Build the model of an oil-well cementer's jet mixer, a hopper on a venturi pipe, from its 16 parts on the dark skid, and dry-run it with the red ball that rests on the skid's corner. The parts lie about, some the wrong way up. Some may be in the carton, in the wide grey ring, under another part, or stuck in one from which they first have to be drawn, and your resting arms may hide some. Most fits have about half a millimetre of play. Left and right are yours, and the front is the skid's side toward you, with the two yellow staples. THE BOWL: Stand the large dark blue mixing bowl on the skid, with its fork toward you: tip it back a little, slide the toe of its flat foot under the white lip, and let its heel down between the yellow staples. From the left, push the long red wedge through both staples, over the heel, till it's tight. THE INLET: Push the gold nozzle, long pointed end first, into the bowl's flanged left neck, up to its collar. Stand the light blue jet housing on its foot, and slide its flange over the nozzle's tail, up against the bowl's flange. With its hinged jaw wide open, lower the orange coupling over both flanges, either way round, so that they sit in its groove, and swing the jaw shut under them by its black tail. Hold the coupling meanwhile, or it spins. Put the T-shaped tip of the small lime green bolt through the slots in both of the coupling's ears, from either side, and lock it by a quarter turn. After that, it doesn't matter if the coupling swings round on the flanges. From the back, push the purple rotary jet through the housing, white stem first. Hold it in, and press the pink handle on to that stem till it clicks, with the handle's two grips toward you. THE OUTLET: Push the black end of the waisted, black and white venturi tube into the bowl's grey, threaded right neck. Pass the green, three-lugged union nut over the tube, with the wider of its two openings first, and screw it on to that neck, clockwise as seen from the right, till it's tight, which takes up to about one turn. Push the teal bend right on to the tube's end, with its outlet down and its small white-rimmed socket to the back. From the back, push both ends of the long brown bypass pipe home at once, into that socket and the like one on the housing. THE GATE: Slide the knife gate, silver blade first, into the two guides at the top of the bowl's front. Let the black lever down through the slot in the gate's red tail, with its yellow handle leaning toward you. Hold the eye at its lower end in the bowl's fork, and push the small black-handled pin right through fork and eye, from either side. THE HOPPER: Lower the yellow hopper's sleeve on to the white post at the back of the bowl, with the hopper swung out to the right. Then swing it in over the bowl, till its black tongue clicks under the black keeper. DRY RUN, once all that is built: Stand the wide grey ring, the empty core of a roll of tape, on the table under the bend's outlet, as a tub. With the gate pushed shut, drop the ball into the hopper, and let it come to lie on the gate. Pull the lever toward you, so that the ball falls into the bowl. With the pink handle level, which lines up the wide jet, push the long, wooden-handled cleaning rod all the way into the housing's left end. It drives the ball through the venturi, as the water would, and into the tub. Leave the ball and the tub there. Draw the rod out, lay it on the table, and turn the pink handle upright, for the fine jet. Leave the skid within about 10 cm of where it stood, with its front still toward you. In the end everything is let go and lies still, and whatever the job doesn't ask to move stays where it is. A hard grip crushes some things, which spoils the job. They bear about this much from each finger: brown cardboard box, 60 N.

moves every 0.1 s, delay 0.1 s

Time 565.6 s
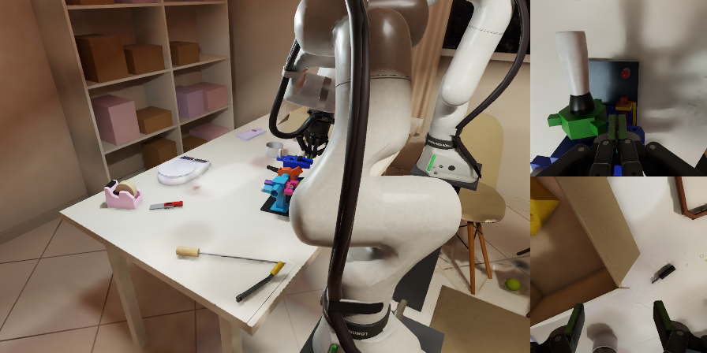C529 R578606622500600500551500414072e668489564 L536628519484598508592518466000e540507410

L490492504496501493500
L489493504496501493500
L494494503496501493500
L497495503496502492500
L499495503496502491500
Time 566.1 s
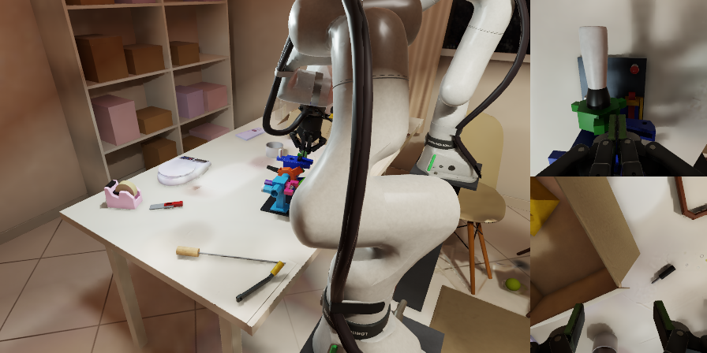C529 R578606622500600500551500414072e668489564 L531626520489599506593513466000e537507410

L500497503496502492500
L499497504496502491500
L499497505496502491500
L500498505496501491500
L498498506496501491500
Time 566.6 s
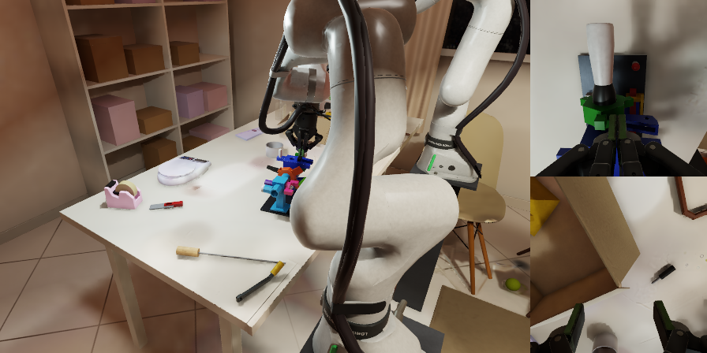C529 R578606622500600500551500414072e668489564 L529624520494600503593506465000e535508411

L498499506496502490500
L499499506497502491500
L498500506497502490500
L498500506496502489500
L498500506496502490500
